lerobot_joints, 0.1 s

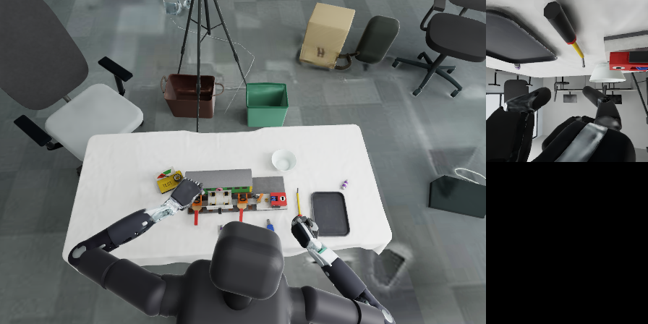R joints 2 -64 20 -127 118 -11 16, 314 -251 100, 86 -20 -47, 22 97 0, 39, tips 17 11 127, 21 79 147, 6 39 86, -11 34 83, -29 33 81. L joints -33 62 -30 -124 -53 18 -29, 361 170 234, 63 -8 -77, 66 -46 59, 17, tips -35 14 128, -32 64 144, -11 34 85, 6 36 82, 22 39 80. Camera -10 -12 1197, 46 2 -89, 7 -100 2
{"right_j1.pos": 2.3, "right_j2.pos": -64.3, "right_j3.pos": 19.6, "right_j4.pos": -126.6, "right_j5.pos": 117.8, "right_j6.pos": -10.5, "right_j7.pos": 15.9, "right_grip.pos": 39, "right_thumb_x.pos": 17.0, "right_thumb_y.pos": 11.1, "right_thumb_z.pos": 127.2, "right_index_x.pos": 21.1, "right_index_y.pos": 79.2, "right_index_z.pos": 147.5, "right_middle_x.pos": 5.8, "right_middle_y.pos": 38.5, "right_middle_z.pos": 86.4, "right_ring_x.pos": -11.3, "right_ring_y.pos": 34.4, "right_ring_z.pos": 82.8, "right_little_x.pos": -28.5, "right_little_y.pos": 32.6, "right_little_z.pos": 80.7, "left_j1.pos": -32.8, "left_j2.pos": 61.8, "left_j3.pos": -30.1, "left_j4.pos": -124.2, "left_j5.pos": -52.8, "left_j6.pos": 18.0, "left_j7.pos": -28.7, "left_grip.pos": 17, "left_thumb_x.pos": -34.6, "left_thumb_y.pos": 13.8, "left_thumb_z.pos": 128.4, "left_index_x.pos": -32.0, "left_index_y.pos": 64.4, "left_index_z.pos": 143.7, "left_middle_x.pos": -11.5, "left_middle_y.pos": 34.3, "left_middle_z.pos": 84.6, "left_ring_x.pos": 6.1, "left_ring_y.pos": 36.2, "left_ring_z.pos": 82.5, "left_little_x.pos": 22.0, "left_little_y.pos": 38.5, "left_little_z.pos": 79.6}

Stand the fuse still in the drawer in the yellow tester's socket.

{"right_j1.pos": 2.3, "right_j2.pos": -64.3, "right_j3.pos": 19.6, "right_j4.pos": -126.6, "right_j5.pos": 117.8, "right_j6.pos": -10.5, "right_j7.pos": 15.9, "right_grip.pos": 44, "right_thumb_x.pos": 17.0, "right_thumb_y.pos": 11.3, "right_thumb_z.pos": 127.2, "right_index_x.pos": 21.1, "right_index_y.pos": 79.0, "right_index_z.pos": 147.4, "right_middle_x.pos": 5.8, "right_middle_y.pos": 38.5, "right_middle_z.pos": 86.4, "right_ring_x.pos": -11.3, "right_ring_y.pos": 34.4, "right_ring_z.pos": 82.8, "right_little_x.pos": -28.5, "right_little_y.pos": 32.6, "right_little_z.pos": 80.7, "left_j1.pos": -24.5, "left_j2.pos": 63.1, "left_j3.pos": -23.0, "left_j4.pos": -126.0, "left_j5.pos": -47.1, "left_j6.pos": 21.7, "left_j7.pos": -23.9, "left_grip.pos": 0, "left_thumb_x.pos": -34.7, "left_thumb_y.pos": 13.2, "left_thumb_z.pos": 128.4, "left_index_x.pos": -32.1, "left_index_y.pos": 64.6, "left_index_z.pos": 143.7, "left_middle_x.pos": -11.5, "left_middle_y.pos": 34.3, "left_middle_z.pos": 84.6, "left_ring_x.pos": 6.1, "left_ring_y.pos": 36.2, "left_ring_z.pos": 82.3, "left_little_x.pos": 22.0, "left_little_y.pos": 38.5, "left_little_z.pos": 79.6}
